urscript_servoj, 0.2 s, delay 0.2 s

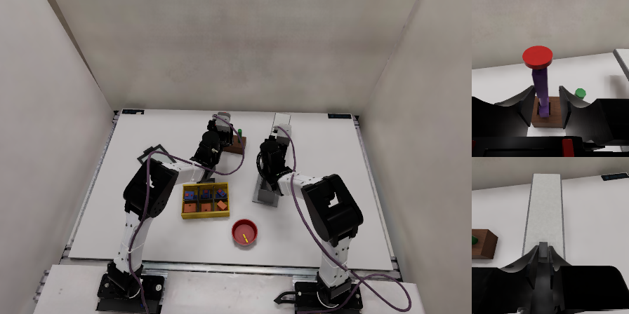R joints 27 113 61 32 37 13, 499 -159 120, 95 -19 -26, -20 -98 0, 12. L joints -30 130 80 48 -21 0, 571 45 143, 99 -16 -3, -16 -99 -1, 38. Camera -127 -36 968, 56 3 -83, 4 -100 -1
servoj([0.4713, 1.9696, 1.0647, 0.5540, 0.6406, 0.2222]) # right
rq_move(219) # right
servoj([-0.5176, 2.2750, 1.4036, 0.8349, -0.3585, -0.0014]) # left
rq_move(144) # left

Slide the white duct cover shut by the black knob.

servoj([0.5108, 1.9127, 0.9820, 0.5757, 0.6853, 0.2414]) # right
rq_move(255) # right
servoj([-0.5176, 2.2750, 1.4040, 0.8387, -0.3595, -0.0014]) # left
